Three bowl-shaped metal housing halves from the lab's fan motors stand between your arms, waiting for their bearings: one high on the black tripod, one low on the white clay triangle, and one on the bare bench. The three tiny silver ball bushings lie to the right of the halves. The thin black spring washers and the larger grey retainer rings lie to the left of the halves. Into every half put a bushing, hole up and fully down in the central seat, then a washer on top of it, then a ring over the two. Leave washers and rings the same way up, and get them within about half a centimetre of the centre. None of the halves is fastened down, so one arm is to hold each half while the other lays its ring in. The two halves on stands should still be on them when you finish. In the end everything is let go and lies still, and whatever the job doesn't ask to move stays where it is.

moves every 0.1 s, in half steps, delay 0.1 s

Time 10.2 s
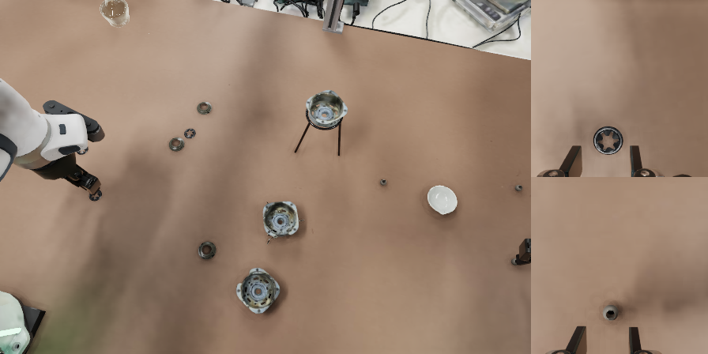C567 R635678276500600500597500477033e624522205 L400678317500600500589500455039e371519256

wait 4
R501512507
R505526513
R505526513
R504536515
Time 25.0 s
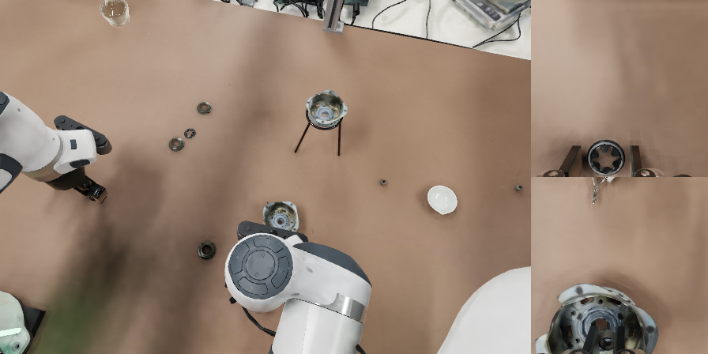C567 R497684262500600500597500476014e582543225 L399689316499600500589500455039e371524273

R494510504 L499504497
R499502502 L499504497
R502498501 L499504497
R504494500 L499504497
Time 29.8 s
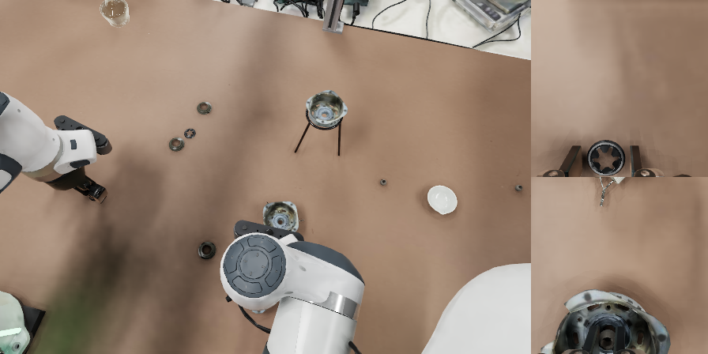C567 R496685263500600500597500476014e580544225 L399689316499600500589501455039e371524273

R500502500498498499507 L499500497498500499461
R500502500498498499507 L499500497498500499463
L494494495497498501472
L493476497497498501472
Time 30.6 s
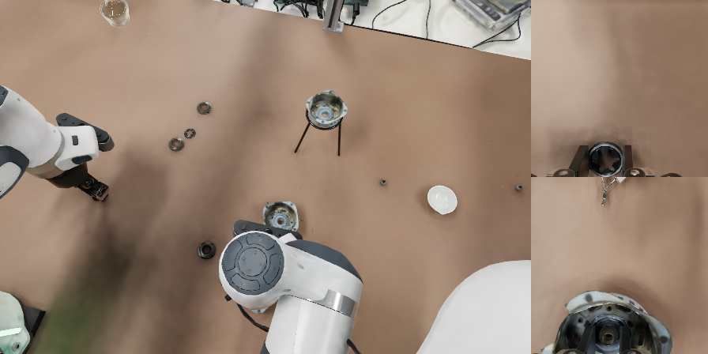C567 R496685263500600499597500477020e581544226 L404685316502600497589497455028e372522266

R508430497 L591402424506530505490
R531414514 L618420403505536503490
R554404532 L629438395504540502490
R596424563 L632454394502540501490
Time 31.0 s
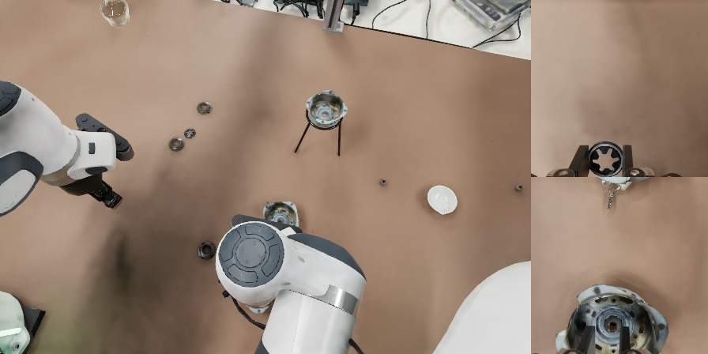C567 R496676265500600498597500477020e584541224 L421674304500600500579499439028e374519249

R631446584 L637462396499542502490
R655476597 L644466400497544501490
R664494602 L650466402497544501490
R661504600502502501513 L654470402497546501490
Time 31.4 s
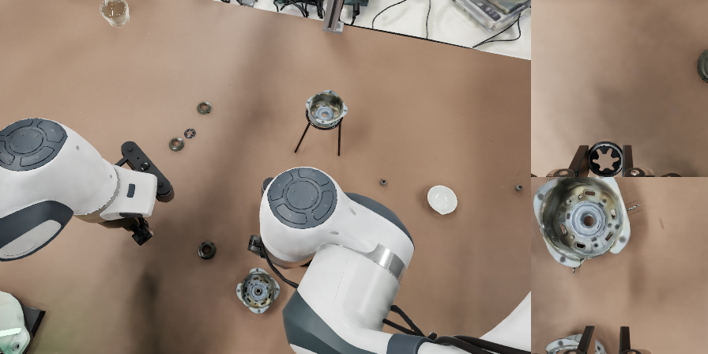C567 R515670280501600498597499477020e593536224 L442669290501600502564501423028e376519243

R654508601504502502513 L655478400496546503490
R647508602505502503513 L658488400492544503490
R644508603 L659496398489540504490
R639510603 L651506405488534503490
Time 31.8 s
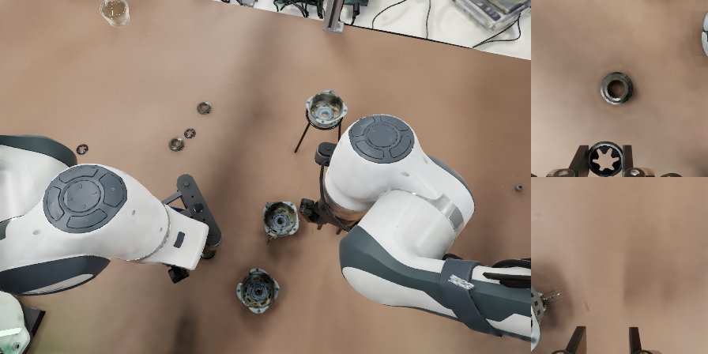C567 R541673299501600498597498477034e602536228 L466665274501600505542504409028e382521249

R637516604 L642514410488528503490
R621522599 L618522423488522503490
R608528595 L599526436489516506490
R583532583 L572524454491512505490
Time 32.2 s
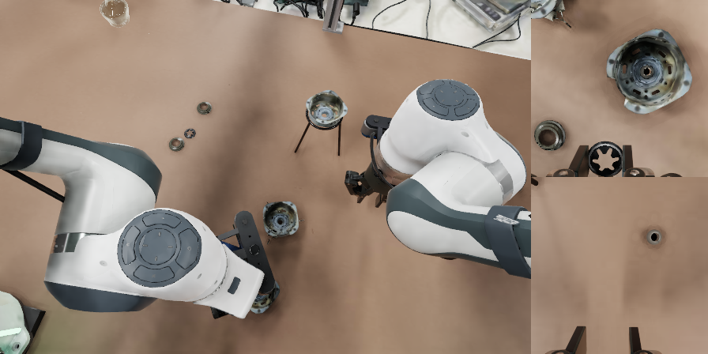C567 R562675313502600498597498477034e608538232 L483667263502600502531501405028e390525261

R565534573 L554520470495508506490
R543530555 L534512483497504505490
R526524543 L519504491
R511514529 L512496497
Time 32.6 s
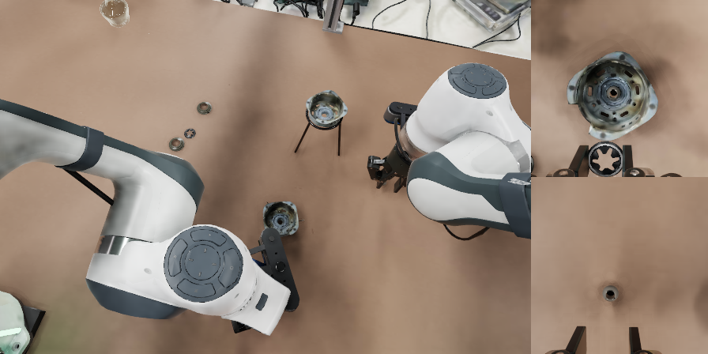C567 R569679320501600498597499477034e611541236 L487670260501600500529500404028e396528266

R504506520 L507494499
R500502513 L506492501
R501500512 L504492500
R502500510 L505494498
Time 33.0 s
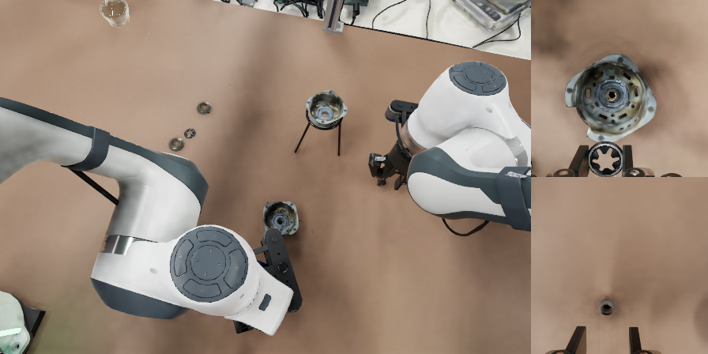C567 R570680321500600498597499477034e611542237 L488670261500600500529500404028e396528267

R502500510 L505496498e499504511
R501500507 L504498495
L502502496
hold
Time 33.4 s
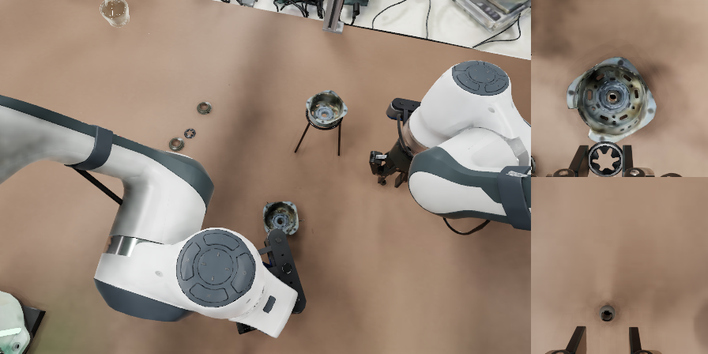C567 R570680323500600500597500476034e611542237 L488669260499600501528501404028e396529267

R497502496 L497504501
R498500495
R500500496
R502500496
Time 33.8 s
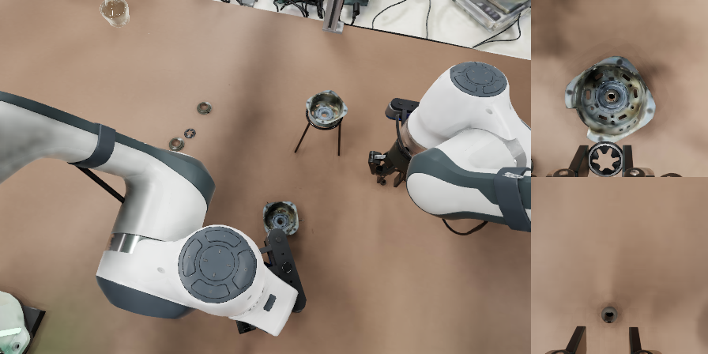C567 R569680322500600500597500477034e611542237 L488669261499600500529500404028e397529268

R504500497
hold
hold
hold
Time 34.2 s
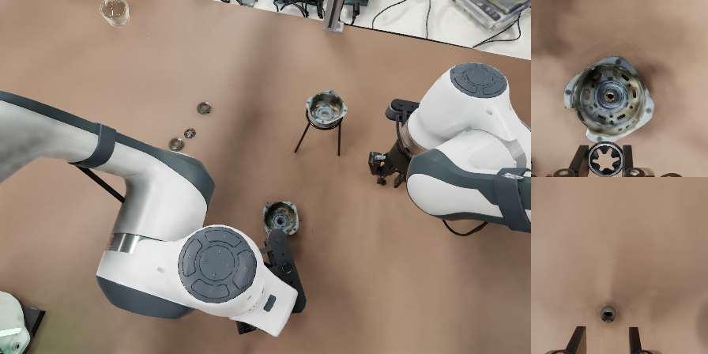C567 R570681322500600500597500476034e611542237 L488669260499600500528500404028e397529268

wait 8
L511504505
L523508508
L537524511
L549538510
L549558503
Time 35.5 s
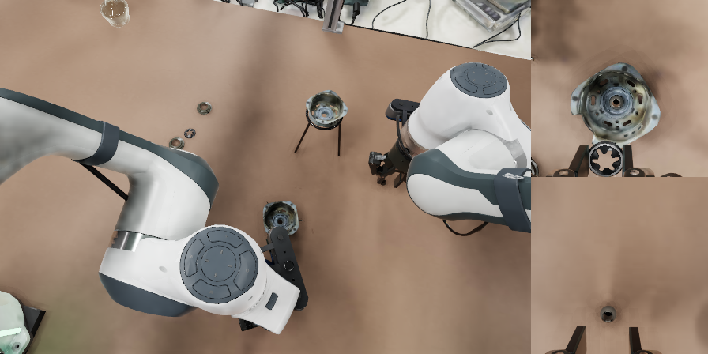C567 R570680322500600500597500477034e611542237 L491670263500600503528502404028e399531270

L545572499495500502490
L535576496493500501490
L529572496493500501490
L522558495
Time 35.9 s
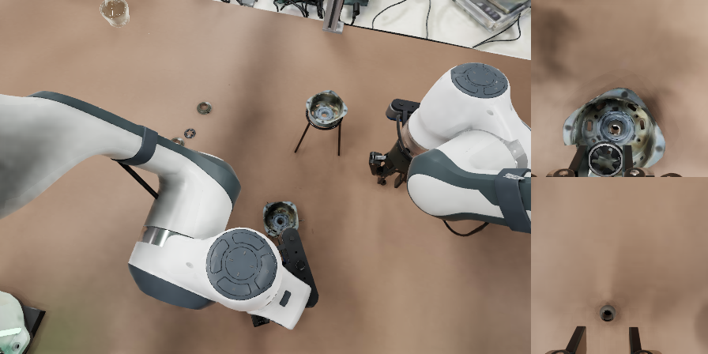C567 R570680322500600500597500477034e611542237 L494679263500600501528501404028e405536274

L517544497
L515528496
L514516498
R498508508 L512510497
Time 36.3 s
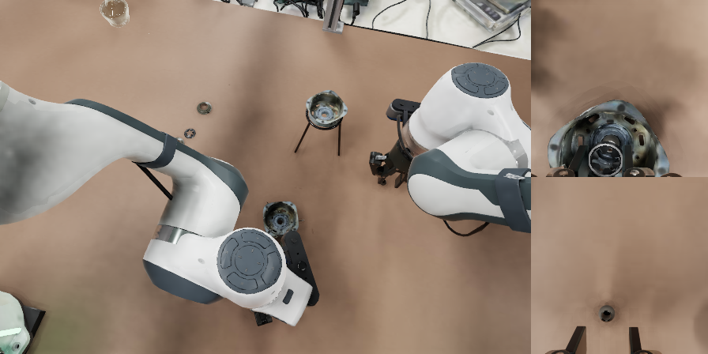C567 R570680322500600500597500476034e611542237 L495684263499600500528500404028e408540277

R499516515 L512508499
R499516515 L510508498
R499524517 L510508498
R498532519 L508508497
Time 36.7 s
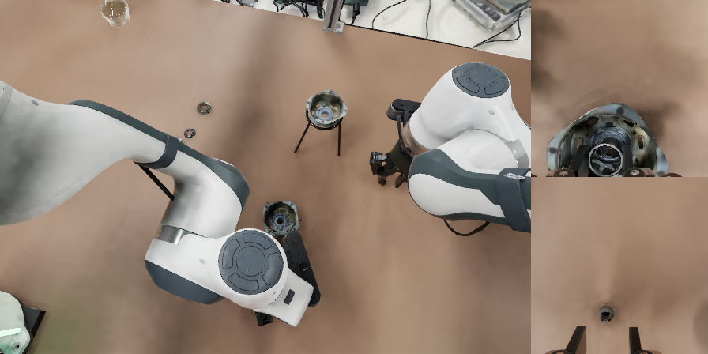C567 R570680322500600500597500476034e611542237 L496684263500600500528500404028e408540277

R497536521 L506508496
R496540522 L504506497
R498538523 L503504499
R497538525
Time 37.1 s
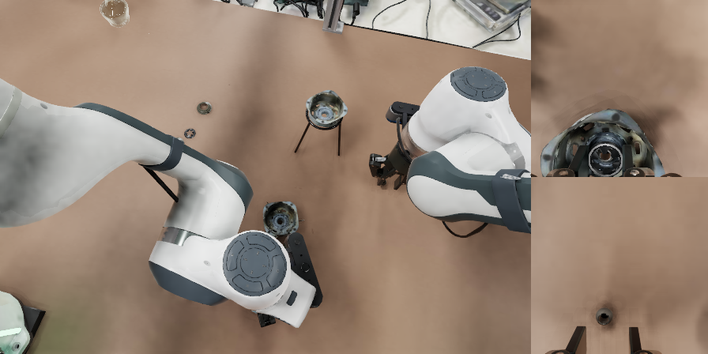C567 R570684322499600499597500476034e611544239 L497685263499600500528500404028e409541277

R498532523
R496528522
R496524522 L497498501
R496520522
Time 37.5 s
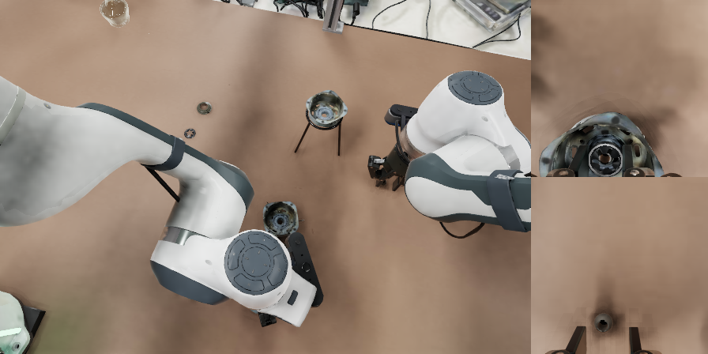C567 R570686322499600499597501476034e611545240 L497685263500600500528500404028e410541277

R496518522
R497518521
R497518521
R498518519
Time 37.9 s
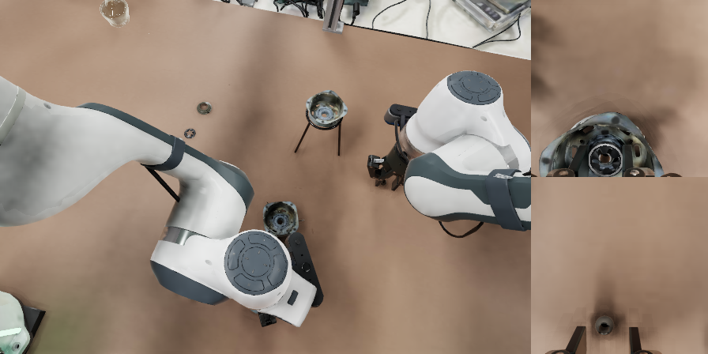C567 R570686323499600499597501476034e611546241 L497685263500600500528500404028e410541277

R499514515
R500508509
R500502504
hold
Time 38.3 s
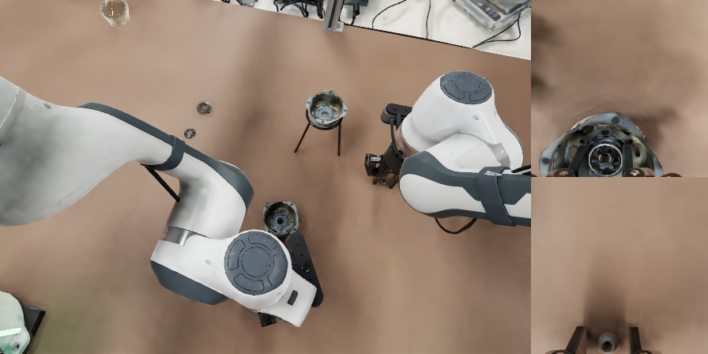C567 R570688325500600500597500477034e610548242 L497685263500600500528500404028e410541277

R502496496
R503496495
R503496495
R503496495
R503496495
R503496495
R503496495
R503496495
R503496495
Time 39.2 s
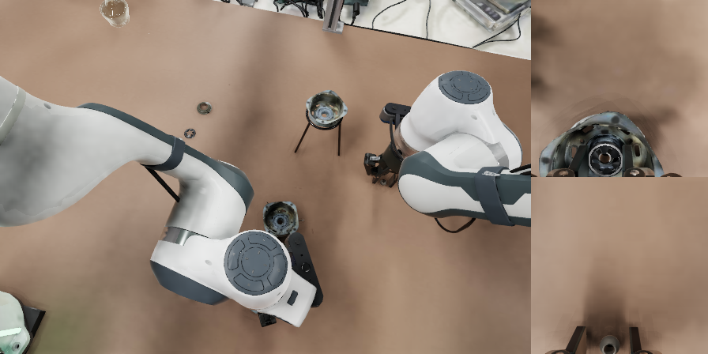C567 R570688326500600500597500477034e610548242 L497685263500600500528500404028e410541277

R503496495
R503496495
R502496496
R502496496
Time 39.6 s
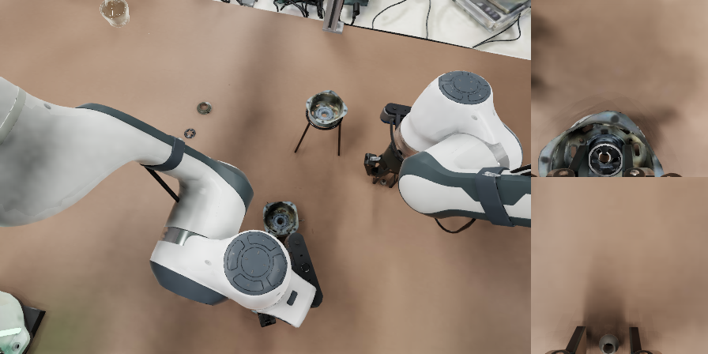C567 R570688325500600500597500476034e610548242 L497685263500600499528500404028e410541277

hold
hold
hold
hold
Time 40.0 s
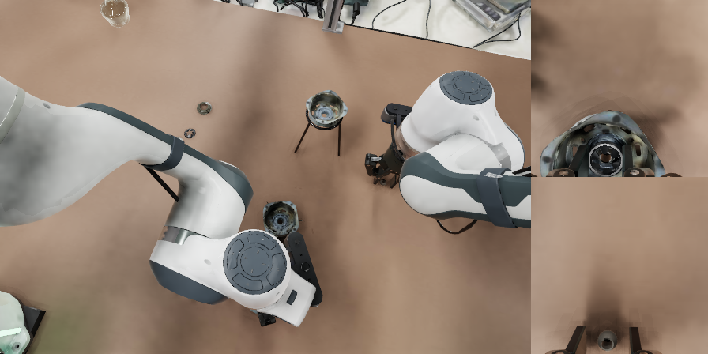C567 R570688325500600500597500477034e610547242 L497685263500600500528500404028e409541277

hold
hold
hold
hold
R499502502500500500466 L501502498500500500514
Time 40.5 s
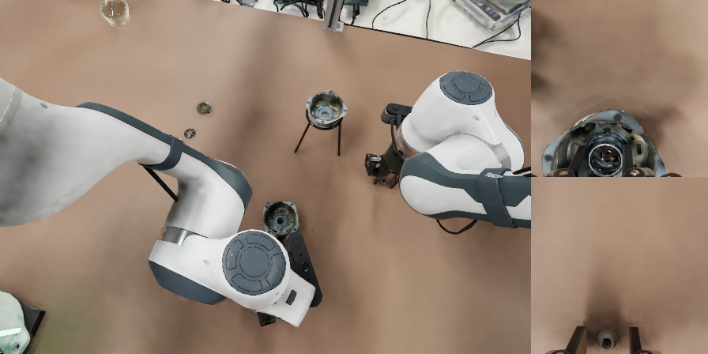C567 R570688325500600500597500477034e610547242 L496685263500600500528500404028e409541277

R499502502500500500466 L501502498500500500506
R499502502500500500466 L501502498500500500506
R499502502500500500483
R499502502500500500486 L498488499
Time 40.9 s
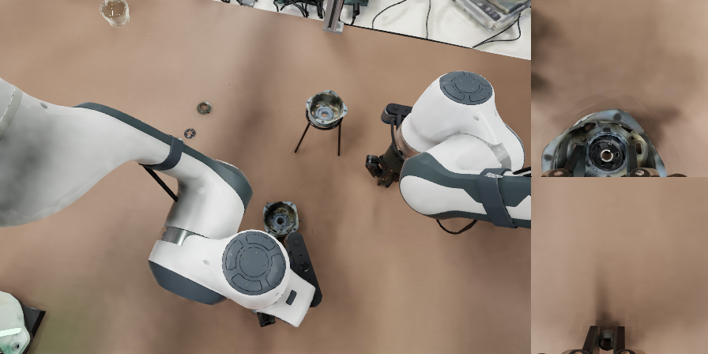C567 R570688325500600500597500477014e610547242 L496685263500600500528500404034e409541277

R499502502500500500486 L495476497
R499482502500500500486 L495452497
R499462502 L492434498
R476432489 L467420518499494502500
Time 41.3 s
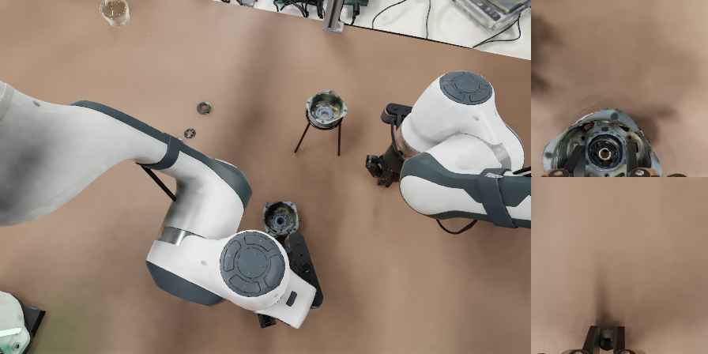C567 R570687325500600500597500477014e610546241 L498681263502600500528500404034e406538276

R455404474 L439414535500488504500
R407398448 L396430566499480506500
R370400424 L363448590499474506500
R343418402 L340470606500468504500
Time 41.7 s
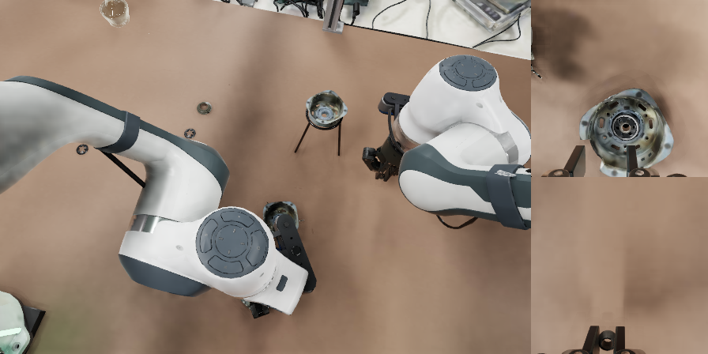C567 R561674323501600502597499477014e607542236 L488671270501600500536500407034e397531272

R331434394495502502490 L334486610499466502500
R332450392494502504490 L336494609500460500505
R336460398494502504490 L342496605501458498505
R348474409494502504490 L350496604501456498505
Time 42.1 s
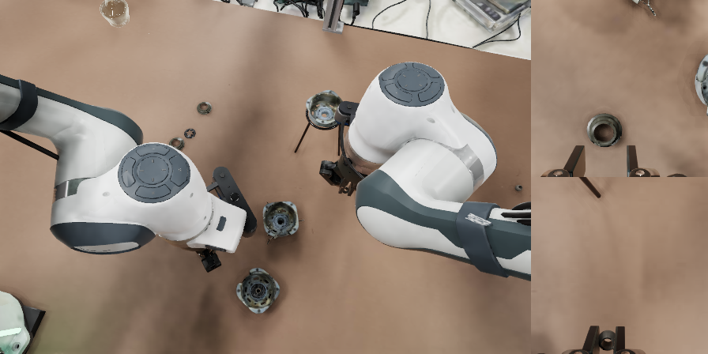C567 R536666308502600502597499477014e600537229 L464671287499600499555500416039e385523264

R359482418494502504490 L354494604503454499500
R378494436494502504490 L356494605504454497500
R393504450494502504490 L359494606504452497500
R419512466494502504490 L361496607502454496500
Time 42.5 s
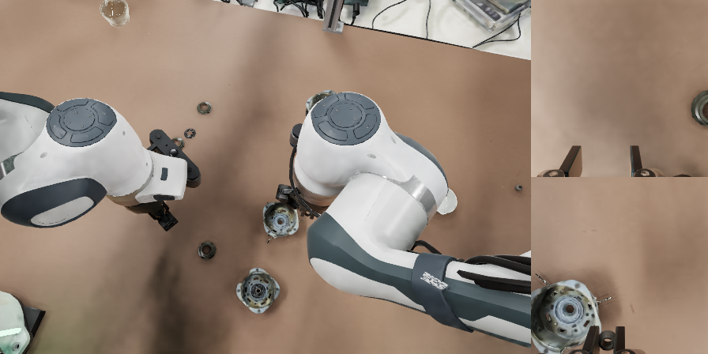C567 R517664296501600502597499477014e594537226 L440672303498600500574501432039e379520257

R437520479495502502490 L363496608502454496500
R460518492495500502490 L366498607500454496500
R473512501 L366500607500456496500
R480508504 L368506606500460496500
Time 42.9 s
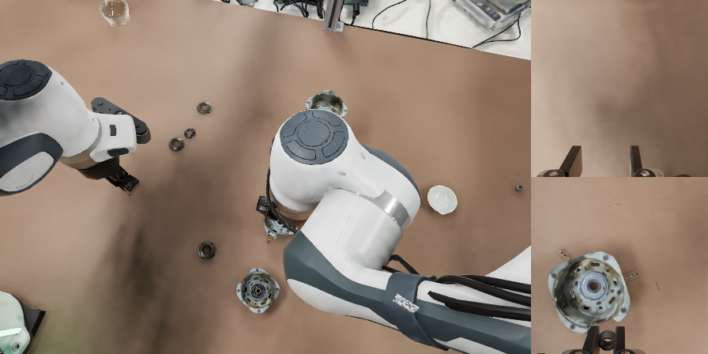C567 R512666293501600501597500476014e591539226 L414673322498600501590502456039e374520257

R484504506 L368510608500462496500
R485502504 L380518600499470497500
R485502504 L391528595497476496500
R486504502 L420536582495482496500
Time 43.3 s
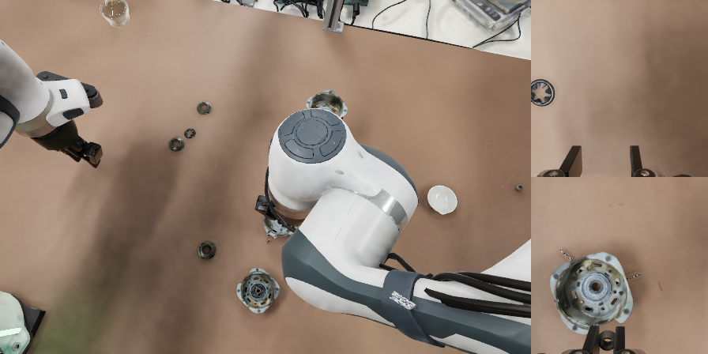C567 R511666294501600501597500476014e591539227 L395673334497600503596503472039e370520261

R487504500 L440544576494486495500
R490504498 L465544561494492495500
R493502497 L481540551494496495500
R497498496 L496532536495498496500
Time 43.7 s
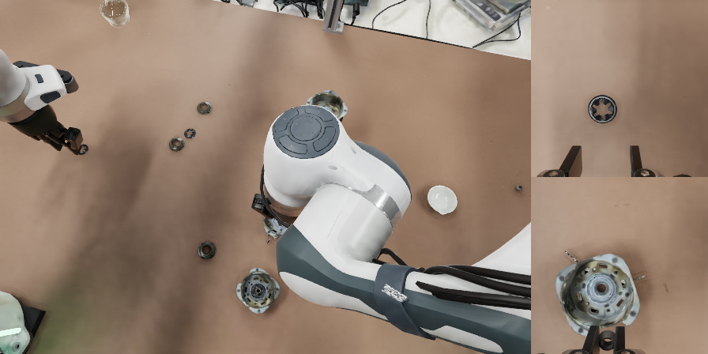C567 R509666294500600500597500476014e590541228 L385677341498600502598502478039e366521268

R502496496 L505524527495500496500
R504496497 L509518522
R504496497 L509514519
R504496497 L509514519
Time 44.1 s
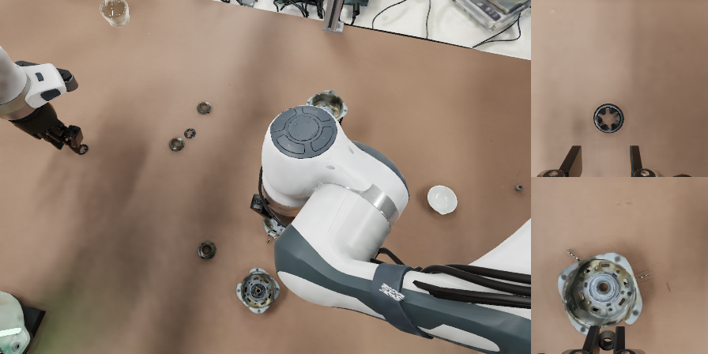C567 R509666294500600500597500476014e590541228 L385678342499600501598502478039e365522272

R504496497 L509514519
R504496497 L508514517
R504496497 L504512511
R504496497 L502510505
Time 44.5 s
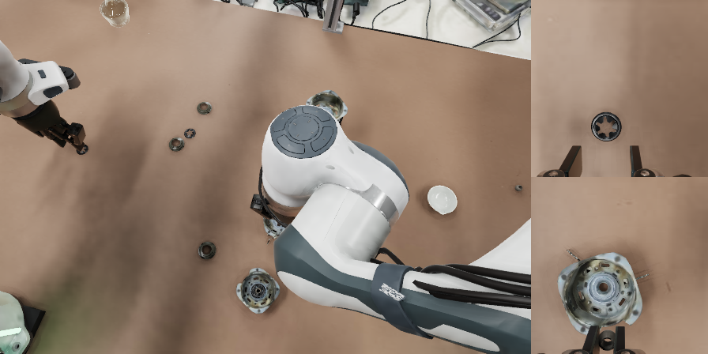C567 R509666294500600500597500476014e590541228 L386679344500600501598500479039e365523274

R504496497 L497504501
R504496497
R505498498 L497494496
R505500498 L497492496
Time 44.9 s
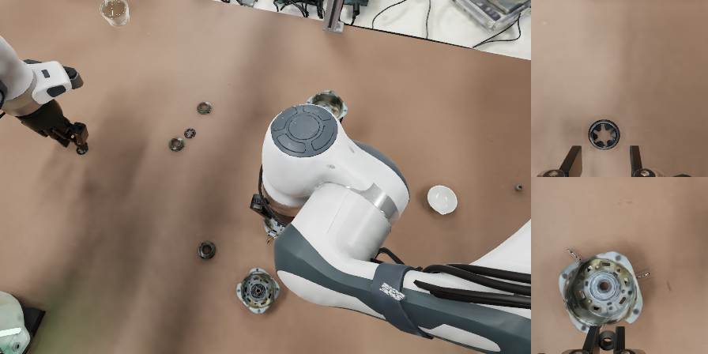C567 R509666294500600500597500477014e590541228 L386680345500600500598499478039e364524276

R505500498 L497492496
R505502498 L497492496
R503502499 L497492496
L497492496
